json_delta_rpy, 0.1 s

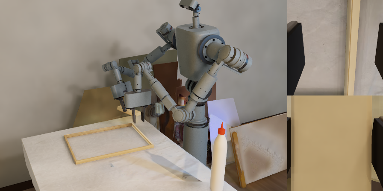R 377 -199 67, -18 37 -91, 90 43 -1, 51. L 401 84 109, -1 1 -100, -100 -7 1, 46. Camera 945 1679 875, -32 -88 -34, -94 34 0

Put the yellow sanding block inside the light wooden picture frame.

{"right": {"grip": 0.11}, "left": {"position": {"x": -0.2, "y": -0.5, "z": 1.5}, "rotation": {"roll": 0.3, "pitch": 0.5, "yaw": 0.1}, "grip": 0.51}}
